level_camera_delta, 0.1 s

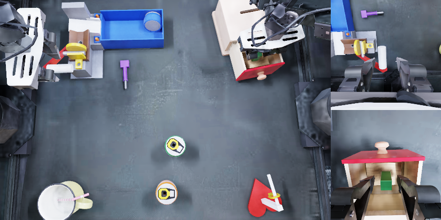R 250 666 274, 0 100 -1, -98 0 -17, 39. L -243 534 191, 3 100 -2, 0 -2 -100, 43. Camera 744, 0 98 18, 100 0 0

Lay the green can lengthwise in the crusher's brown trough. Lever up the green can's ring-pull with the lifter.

R500500500500500500501 L520487491496509484501
